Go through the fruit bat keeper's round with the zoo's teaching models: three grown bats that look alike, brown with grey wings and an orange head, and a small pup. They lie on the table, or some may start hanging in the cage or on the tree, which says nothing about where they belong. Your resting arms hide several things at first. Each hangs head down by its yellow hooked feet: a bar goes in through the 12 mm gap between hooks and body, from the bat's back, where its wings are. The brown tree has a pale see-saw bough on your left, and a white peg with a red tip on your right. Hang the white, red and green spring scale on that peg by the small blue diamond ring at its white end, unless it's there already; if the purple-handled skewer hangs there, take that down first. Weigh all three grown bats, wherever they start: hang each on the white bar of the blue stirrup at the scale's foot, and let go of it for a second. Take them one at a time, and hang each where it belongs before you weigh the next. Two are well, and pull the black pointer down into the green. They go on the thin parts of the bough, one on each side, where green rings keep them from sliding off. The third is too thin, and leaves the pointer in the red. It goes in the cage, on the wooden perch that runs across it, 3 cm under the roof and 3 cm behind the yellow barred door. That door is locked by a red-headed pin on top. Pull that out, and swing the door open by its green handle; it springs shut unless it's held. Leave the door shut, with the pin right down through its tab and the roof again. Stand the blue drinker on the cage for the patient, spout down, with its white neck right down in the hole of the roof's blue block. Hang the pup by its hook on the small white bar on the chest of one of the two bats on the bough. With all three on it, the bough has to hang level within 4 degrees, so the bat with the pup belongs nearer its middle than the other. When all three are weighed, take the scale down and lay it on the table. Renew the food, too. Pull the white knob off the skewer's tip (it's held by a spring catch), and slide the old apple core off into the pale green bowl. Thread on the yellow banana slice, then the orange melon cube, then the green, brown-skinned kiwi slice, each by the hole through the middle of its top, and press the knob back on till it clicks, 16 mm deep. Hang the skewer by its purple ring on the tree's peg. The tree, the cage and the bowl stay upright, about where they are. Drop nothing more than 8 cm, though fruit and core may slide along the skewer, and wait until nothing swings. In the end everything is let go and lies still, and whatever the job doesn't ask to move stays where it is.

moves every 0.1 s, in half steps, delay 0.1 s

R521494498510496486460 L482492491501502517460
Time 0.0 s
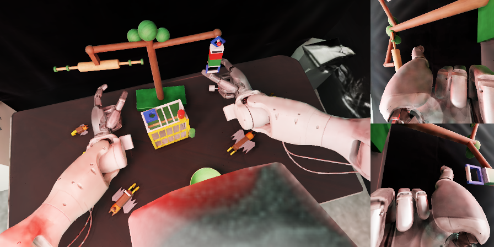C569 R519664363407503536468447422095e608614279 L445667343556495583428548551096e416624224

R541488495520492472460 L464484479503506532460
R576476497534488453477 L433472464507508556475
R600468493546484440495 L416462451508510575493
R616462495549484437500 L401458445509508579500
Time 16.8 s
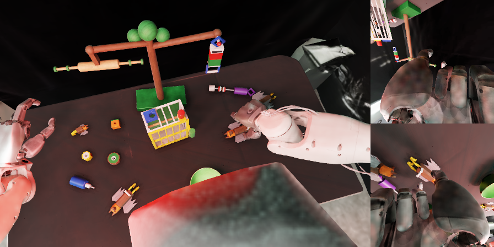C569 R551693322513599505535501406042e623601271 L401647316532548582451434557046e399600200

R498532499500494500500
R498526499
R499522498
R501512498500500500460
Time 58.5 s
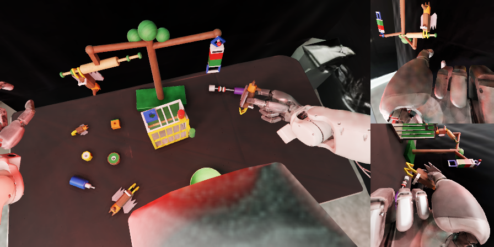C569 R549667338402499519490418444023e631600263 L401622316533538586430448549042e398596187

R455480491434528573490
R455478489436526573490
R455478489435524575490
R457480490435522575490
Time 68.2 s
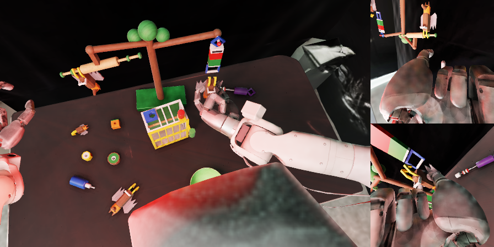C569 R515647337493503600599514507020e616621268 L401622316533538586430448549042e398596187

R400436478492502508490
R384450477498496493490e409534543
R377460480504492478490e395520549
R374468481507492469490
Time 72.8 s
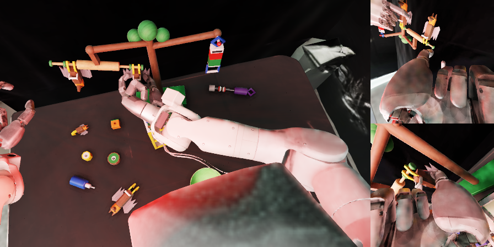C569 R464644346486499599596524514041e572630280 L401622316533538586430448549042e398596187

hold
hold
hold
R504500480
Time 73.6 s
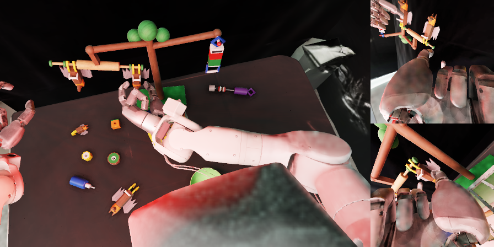C569 R465644335486499599596525514041e576631279 L401622316533538586430448549042e398596187

R484492418521470483500
R477498412545460467500e530480513
R470506408565452454500e523466521
R472516421571456454500
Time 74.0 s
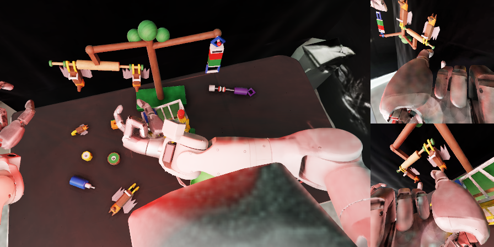C569 R459644314450471582586485548041e580625282 L401622316533538586430448549042e398596187

R477518433575460455500
R478524438580464458500
R480526440584464461500
R480530440583466463500
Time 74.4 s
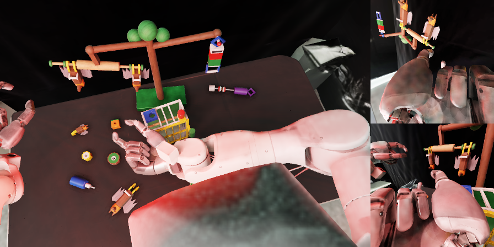C569 R455649301422455544563437546041e578616287 L401622316533538586430448549042e398596187

R481530443585466466500
R483534443586464468500
R484534446587464471500
R486534448589464473500e458460509
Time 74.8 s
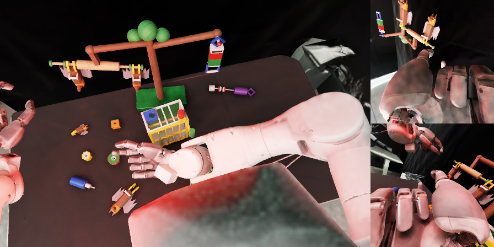C569 R451657289407464493535407505041e570606291 L401622316533538586430448549042e398596187

R487534451588464475500e457462506
R490538456588462477500
R491536458587460479500
R492534460586460483500
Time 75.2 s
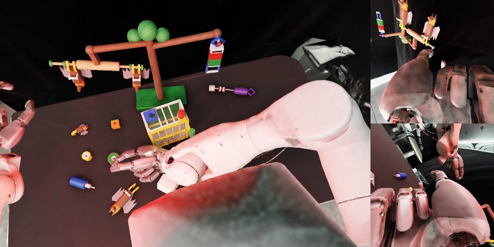C569 R449666278414506450526420446041e558596292 L401622316533538586430448549042e398596187

R492532462582460484500e448464492
R495532467575460484500e455470489
R497530472568464486500
R497528474562466486500
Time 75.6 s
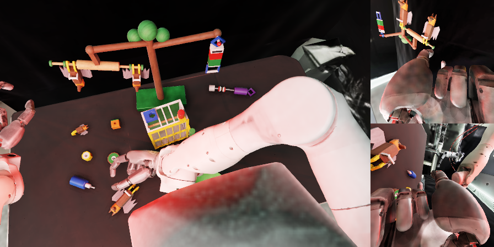C569 R449672272430542442536451421041e548588290 L401622316533538586430448549042e398596187

R499526475556466485500
R500528477554464484500e468484482
R500528477554464484500e494510498
R502532480552466484500
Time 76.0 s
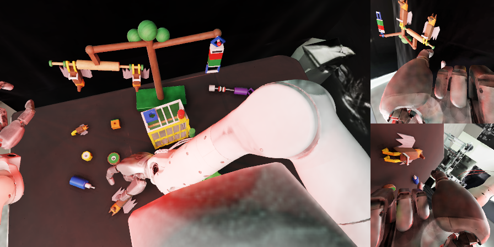C569 R449679267455576453557483419041e539584286 L401622316533538586430448549042e398596187

R502534478553464482500
R504534480547468482500
R504534485538474482500
R503528488525482486500e506538502
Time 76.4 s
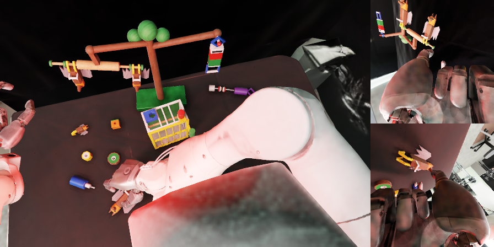C569 R449686263474592471572499430041e539588286 L401622316533538586430448549042e398596187

R502522494512490493500e506532502
R501512498505496497500
hold
hold
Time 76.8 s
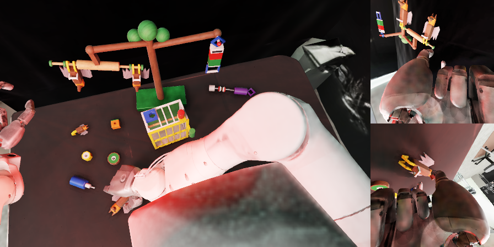C569 R450689262478594475575500433041e540593286 L401622316533538586430448549042e398596187

hold
Re517522507
Re536544512
Re543554510
Re544560506
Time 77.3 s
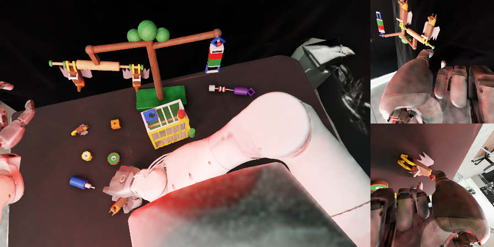C569 R449689261478594475575500434041e545600287 L401622316533538586430448549042e398596187

R501500504e549568503
R502502509e552576498
R503502511e554580492
R505502512e554582486
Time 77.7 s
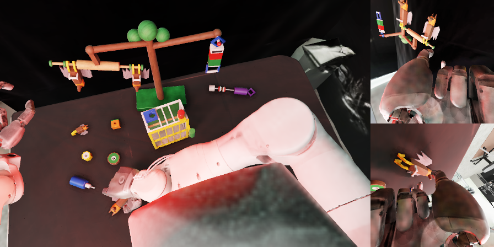C569 R449688261478594474576500435041e550608287 L401622316533538586430448549042e398596187

R506504514
R506504514
R503500511
R502500507
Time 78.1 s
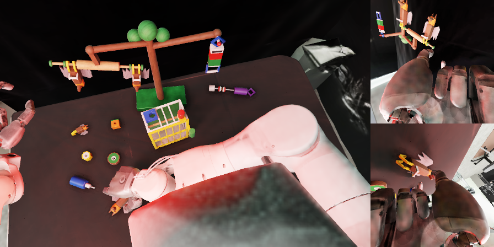C569 R449689262478594475575500434041e554614286 L401622316533538586430448549042e398596187

R503500505
R501500504
hold
hold
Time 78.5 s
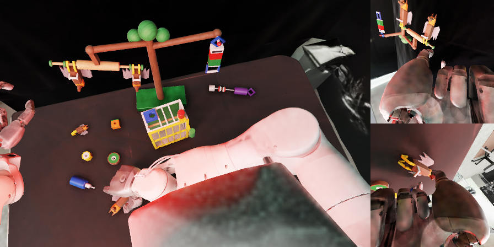C569 R449689262478594475575500434041e555616286 L401622316533538586430448549042e398596187

R501518502
R499534502
R499536498
R499532498
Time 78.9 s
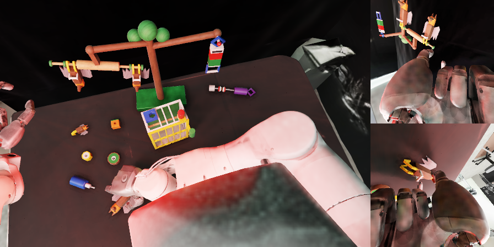C569 R450695263478594476575500433041e555619284 L401622316533538586430448549042e398596187

R499526498
R499520498e506528485
R501510498502500501460e508524488
R502504499500500500460
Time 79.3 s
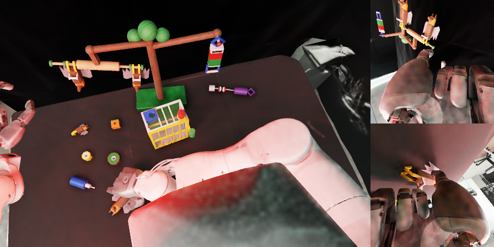C569 R449698263478595476575501434021e555622282 L401622316533538586430448549042e398596187

R500500500500500500482
R500500500500500500483
R500500500500500500483
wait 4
R500478500
R500456500
R507440506486510504490
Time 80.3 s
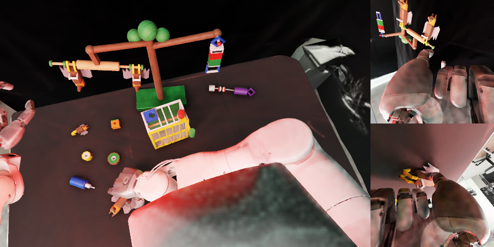C569 R449694262478594476575501434020e558622283 L401622316533538586430448549042e398596187

R514432510472518511490
R525434524449538517490
R536436529428556521490e604542484
R545446533422560519490e605544474
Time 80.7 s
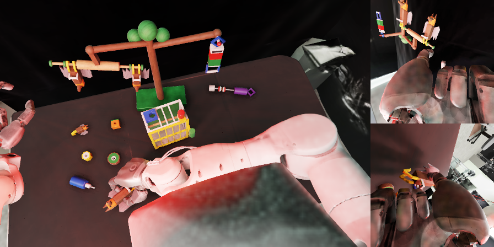C569 R454679266457576452556480419020e571624283 L401622316533538586430448549042e398596187

R546450536422558517490
R545450538420558517490
R549450539418558516490
R553452542416556518490e577510464
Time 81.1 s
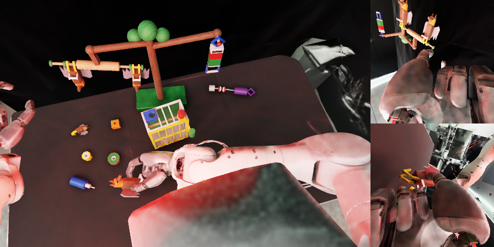C569 R465665274421527445524431432020e593631274 L401622316533538586430448549042e398596187

R554452544415554520490e572502464
R557448549419552523490
R559446548418550525490
R564448552418548527490
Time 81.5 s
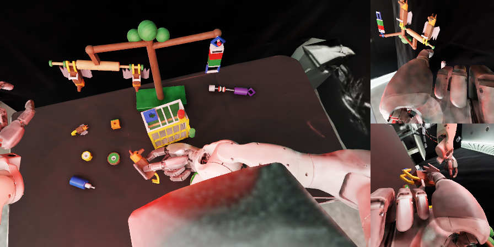C569 R477653285404484477521405478020e607634263 L401622316533538586430448549042e398596187

R568448555417548528490e556502443
R571450558418548533490e550502439
R574450562421550536490
R577460567421550538490
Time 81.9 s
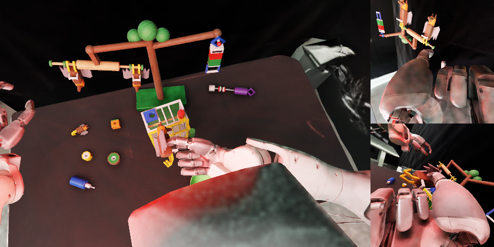C569 R493641299414460531547415524020e616637249 L401622316533538586430448549042e398596187

R577470567423548538490
R574488571421550538490
R567504573421550538490
R556518568426548535490
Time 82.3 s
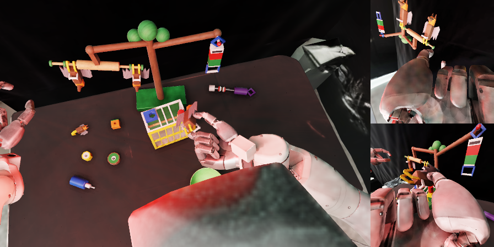C569 R508639315446474580580454539020e612644235 L401622316533538586430448549042e398596187

R548528564429546532490
R538530550441536525490
R528528539453530520490
R523530536458528515490e459518505
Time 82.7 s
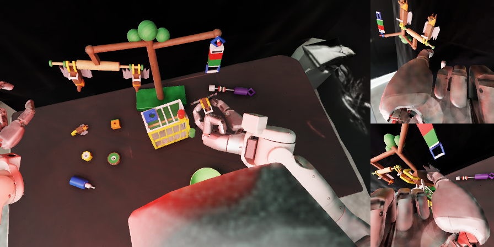C569 R516646325473505596595484528020e601652229 L401622316533538586430448549042e398596187

R519528536460528516490e470510518
R514522531470522512490
R512516524478516510490
R510516532479516509490
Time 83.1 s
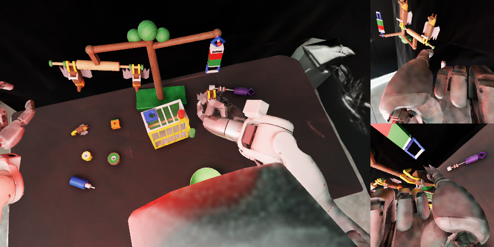C569 R519650331486523596599497516020e598653234 L401622316533538586430448549042e398596187

R511518543477516506490e557454585
R509506542489508503490
R502498536
R495498517e509486526
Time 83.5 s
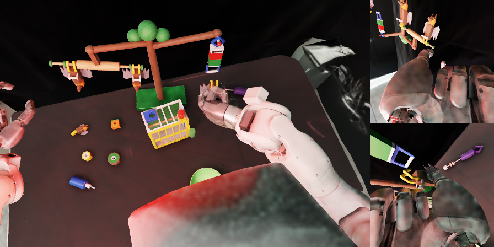C569 R521653339492533594600501509020e604647245 L401622316533538586430448549042e398596187

R495498505e514486516
R501498502
hold
hold
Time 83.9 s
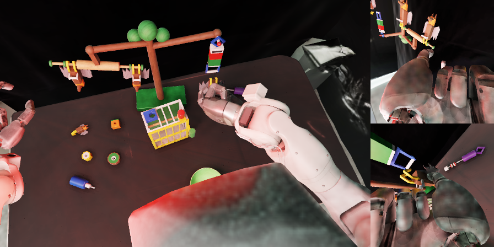C569 R520653340490532594600502510020e606645249 L401622316533538586430448549042e398596187

hold
R498498514501496504490
R500498531500490506490
R500498529501492504490e519474535
R500498523e520472533
R502500523
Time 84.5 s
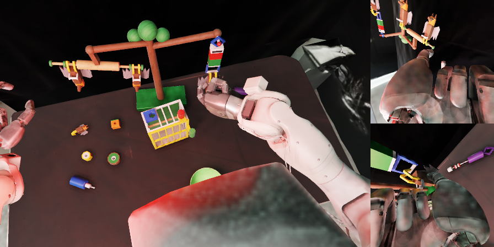C569 R520653345486532594599505514020e607643252 L401622316533538586430448549042e398596187

R498498522
R496502513
R498508508e512482518
R499514504e517480515
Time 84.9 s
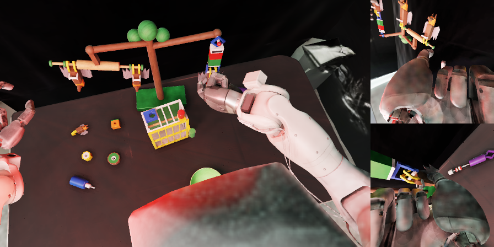C569 R519654348485532594599505514020e607641255 L401622316533538586430448549042e398596187

R503516505
R499524502
R500530500
R501530498
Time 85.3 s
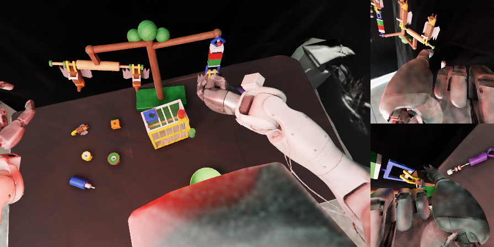C569 R520658349486531594599505513020e608639256 L401622316533538586430448549042e398596187

R501526498
R498514499e505494505
R498506499e507492506
hold
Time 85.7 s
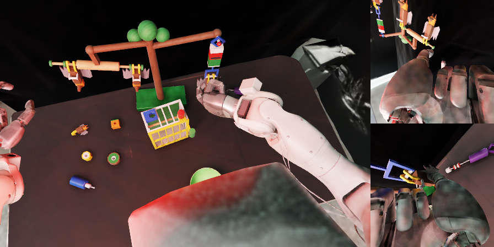C569 R520661349486532594599505514020e608640256 L401622316533538586430448549042e398596187

hold
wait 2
R500500500500500500527
R500500500500500500527
R500500500500500500519
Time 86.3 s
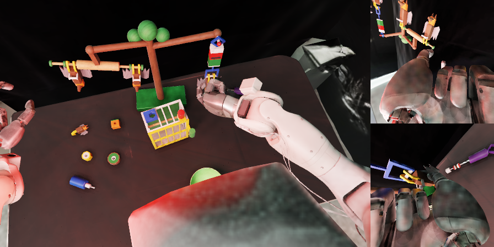C569 R520662349486532594599505514039e608639256 L401622316533538586430448549042e398596187

hold
hold
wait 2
R505492476
R507484454
